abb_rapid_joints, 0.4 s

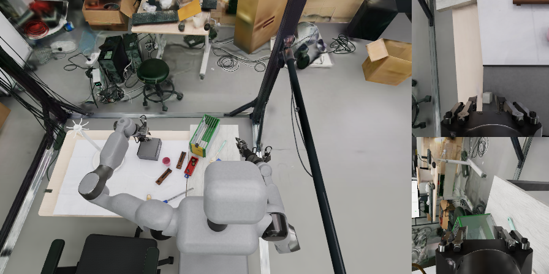R joints -70 67 25 124 115 -7 47, 507 -137 158, 82 36 -45, -41 -18 -89, 44. L joints -1 -25 38 -76 2 1 65, 563 418 91, 28 -17 -95, -95 8 -29, 32. Camera -105 30 1365, 47 1 -88, 1 -100 -1
T_ROB_R: MoveAbsJ [-70.3,67.3,25.5,124.1,115.0,-6.9,47.2], vmax, fine, tool0;
T_ROB_R: g_MoveTo 44.4;
T_ROB_L: MoveAbsJ [-0.8,-25.2,37.8,-76.1,1.9,0.9,65.2], vmax, fine, tool0;
T_ROB_L: g_MoveTo 31.8;

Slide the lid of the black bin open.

T_ROB_R: g_MoveTo 44.6;
T_ROB_L: MoveAbsJ [1.0,-22.1,38.0,-79.7,0.8,1.6,63.5], vmax, fine, tool0;
T_ROB_L: g_MoveTo 32.0;
